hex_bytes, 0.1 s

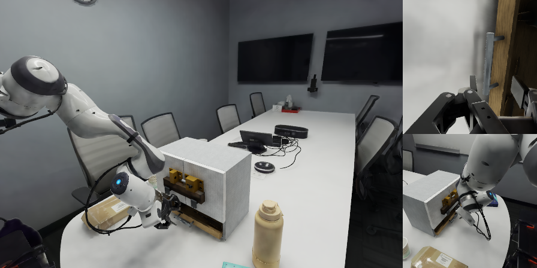R -122 586 685, 40 79 46, 48 -61 63, 48. Camera 664, -1 30 95, 100 3 0

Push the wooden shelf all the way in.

8008017D7800800800516
